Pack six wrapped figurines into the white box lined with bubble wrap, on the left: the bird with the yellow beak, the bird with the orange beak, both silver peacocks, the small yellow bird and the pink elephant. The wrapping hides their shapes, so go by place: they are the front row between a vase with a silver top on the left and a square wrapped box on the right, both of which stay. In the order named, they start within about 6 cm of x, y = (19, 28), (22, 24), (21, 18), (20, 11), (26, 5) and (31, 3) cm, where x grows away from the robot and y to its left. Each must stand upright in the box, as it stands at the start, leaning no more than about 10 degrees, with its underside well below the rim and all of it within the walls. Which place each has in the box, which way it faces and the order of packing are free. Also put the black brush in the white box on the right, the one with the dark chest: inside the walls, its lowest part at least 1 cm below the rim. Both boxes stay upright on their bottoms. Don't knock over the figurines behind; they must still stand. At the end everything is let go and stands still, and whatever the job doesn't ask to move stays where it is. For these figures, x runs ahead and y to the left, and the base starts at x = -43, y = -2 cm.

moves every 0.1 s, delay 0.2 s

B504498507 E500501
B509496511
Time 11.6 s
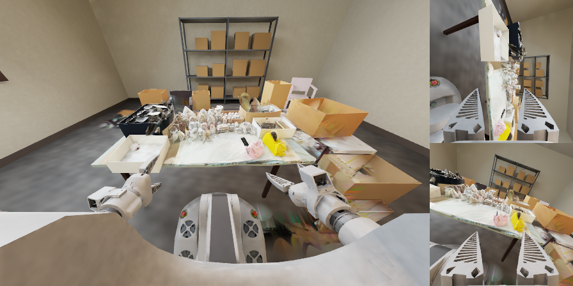C536 R572600339500538592595470512119e533559184 L441600340499538592502408538119e457561177 E500536

B513494514
B517492516
B519490517
B519490517
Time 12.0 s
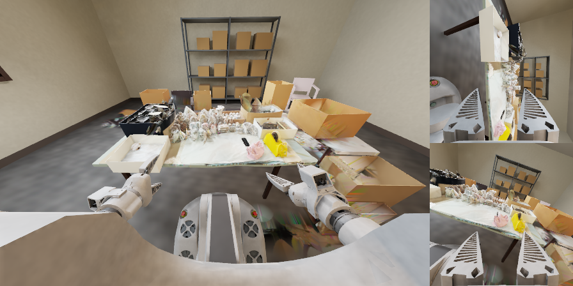C536 R572600340500538592595470513119e534559185 L441600340499538592502408538119e458561177 E500536

B520490517
B519490516
B519490517
B519490517
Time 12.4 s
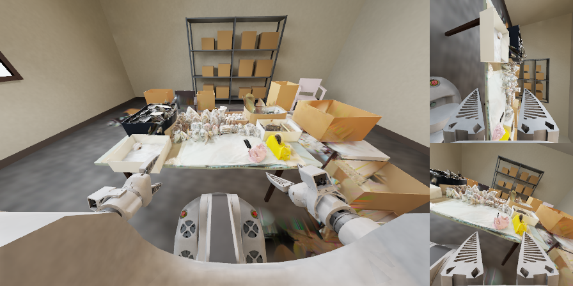C536 R568596337500538592595470513119e531556181 L437596337498538592502408538119e454558173 E500536

B520490517
B520490517
B520490517
B520490516
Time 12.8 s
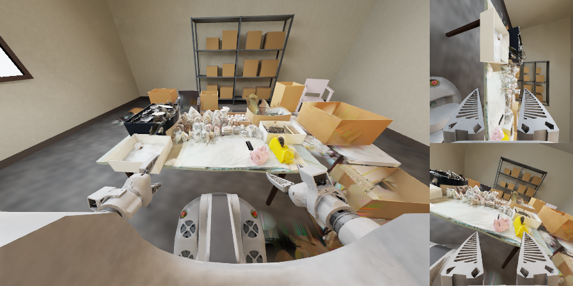C536 R569594339500538592595470512119e531553183 L438593340499538592502408538119e454555177 E500536

B519490516
B519490517
B519490517
B519490517
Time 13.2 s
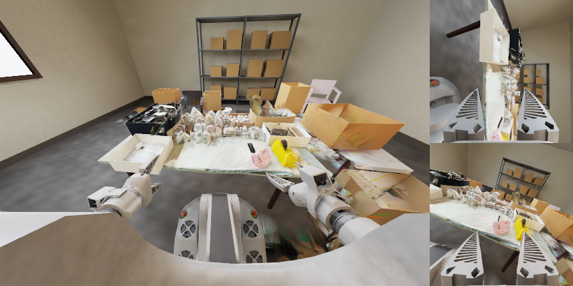C536 R568598335501538592595470512119e529557179 L437598336500538592502408538119e453559173 E500536

B520490517
B520490517
B520490517
B519490516
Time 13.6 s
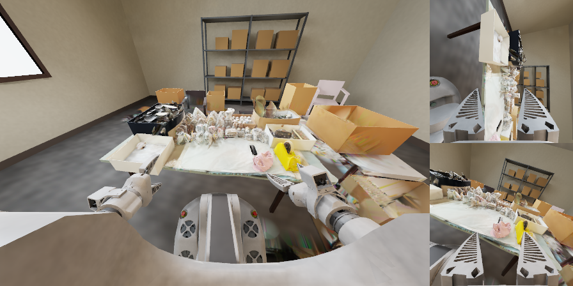C536 R573598338499538592595470513119e536557182 L442598338498539592502408539119e460559175 E500536

B519490516
B519490517
B519490517
B519490517
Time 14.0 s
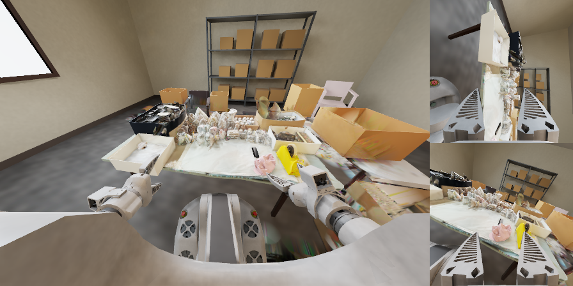C536 R571599337500538592595470513119e533558181 L440599337499539592502408539119e457560174 E500536

B520490517
B520490517
B520490517
B519490517
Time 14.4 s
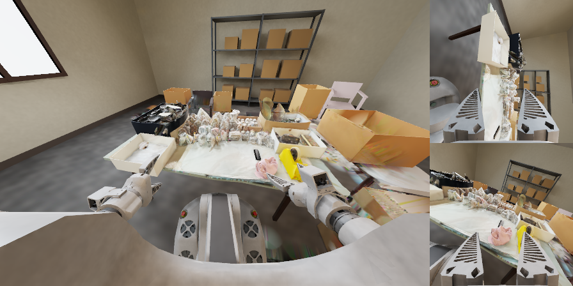C536 R570599339499538592594470514119e534558183 L439598338498539592502408539119e457560175 E500536

B519490517
B519490516
B519490516
B519490516
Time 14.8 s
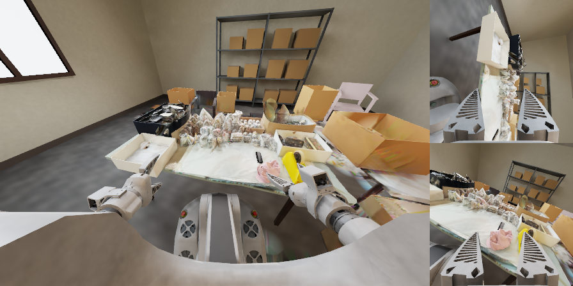C535 R568599338500538592595470512119e530558182 L437598339499539592502408539119e453560175 E500536

B519490517
B519490517
B519490517
B519490517
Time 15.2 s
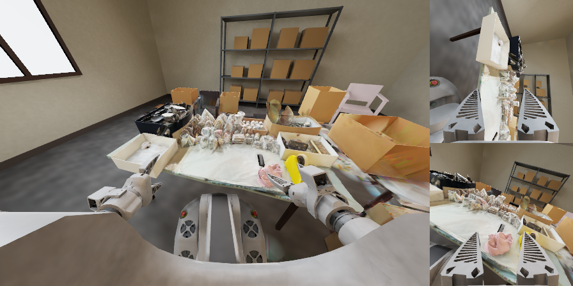C536 R571599337500538592595470513119e534559181 L440599337499539592502408539119e457560174 E500536

B519490517
B519490517
B519490517
B519490517
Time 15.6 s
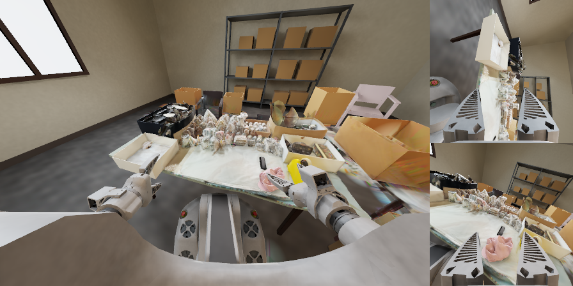C536 R572599339499538592595470513119e535558183 L441598339498539592502408539119e459560176 E500536

B520490517
B520490517
B520490516
B519490516
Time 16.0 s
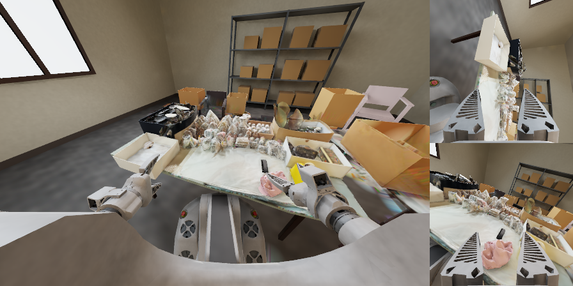C536 R569598338501538592595470512119e530558182 L438598339500539592502408539119e453559176 E500536

B519490517
B519490517
B519490517
B519490517
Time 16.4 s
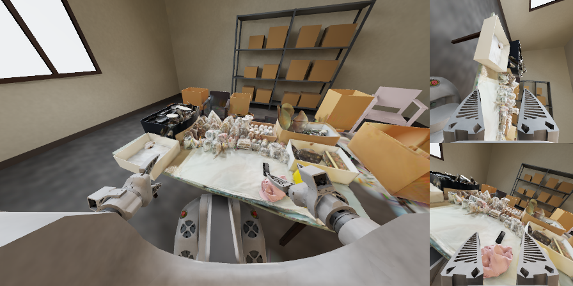C536 R572598338500538592595470512119e533557182 L441597339499539592502408539119e457559175 E500536

B519489517
B519489517
B519489517
B514492512
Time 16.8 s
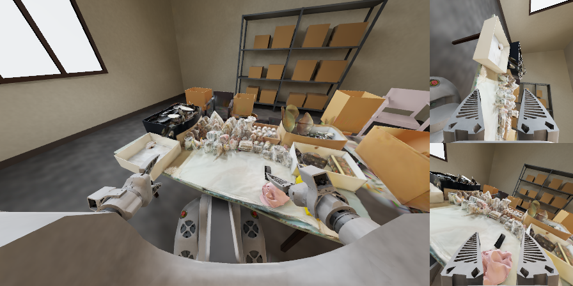C535 R572594337500538592595470512119e533553182 L441594339499539592502408539119e456555175 E500536

B510494507
B505496503
hold
hold
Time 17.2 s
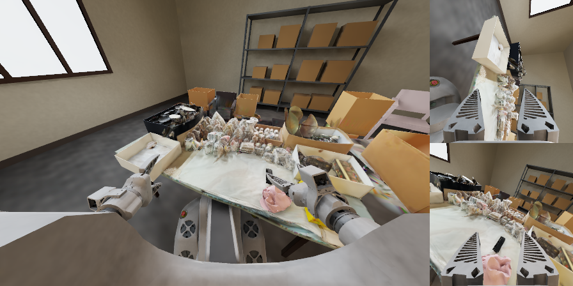C535 R572599337500538592595470512119e533558181 L441599338499539592502408539119e456560174 E500536

hold
hold
R505501502499499505460
R511502503498497509460
R509498504500499506460e521522505
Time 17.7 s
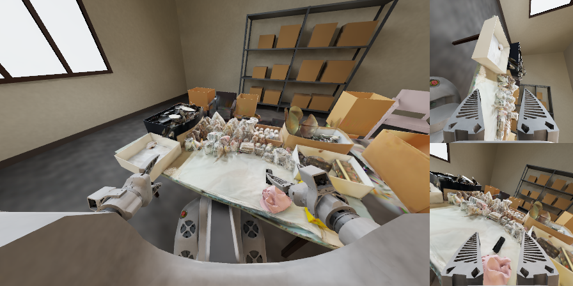C535 R571598336500539592595471513109e533558182 L440597338500539592502408539119e455559175 E500536

R508497506500499507483e528522503
R510502504498497509493
R512500507499497510500
R510499506500498508500e526524514
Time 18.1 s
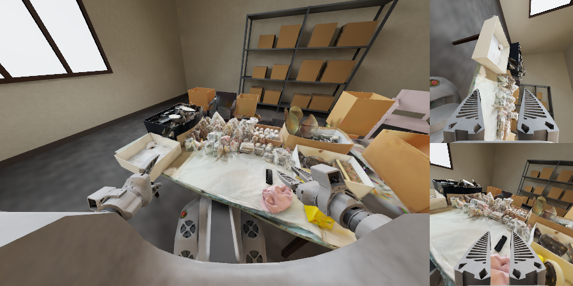C535 R576599337492541591597483516058e540568185 L440597338500539592502408539119e455559175 E500536

R510499506499498509500e532522512
R512503504498497509500
R513502506498497510500
R511501506499497509500
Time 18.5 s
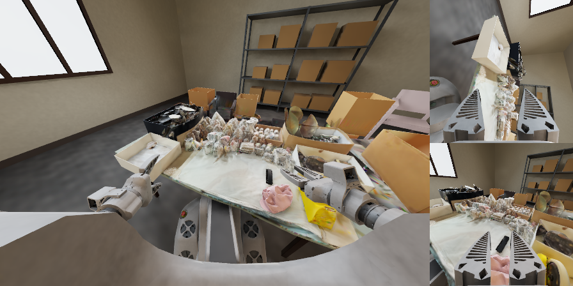C535 R580599339483541590598496520058e550578192 L440597338500539592502408539119e455559175 E500536

R510500507499497509500e527516520
R511501507498497511500e531516522
R513502508498497512500
R509500507499498508500
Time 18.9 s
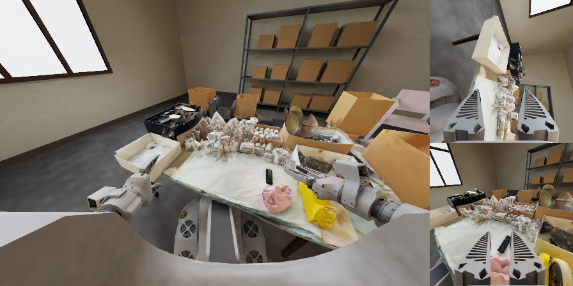C535 R585600341474540588596511524058e560586201 L440597338500539592502408539119e455559175 E500536

R507500508499498508500
R508501509498496512500
R509502510498497512500
R508501512495499507500
